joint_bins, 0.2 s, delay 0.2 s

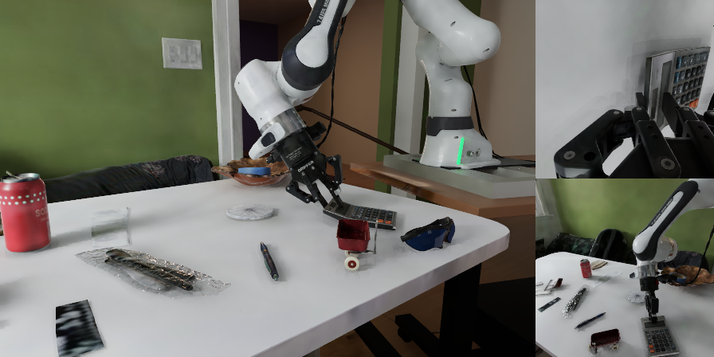R joints 3 40 15 -110 22 126 -57, 458 245 27, -47 33 -82, -68 46 58, 26. Camera 769 948 239, -23 -95 -20, -97 24 0

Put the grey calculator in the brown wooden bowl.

127 119 129 124 129 123 130 1
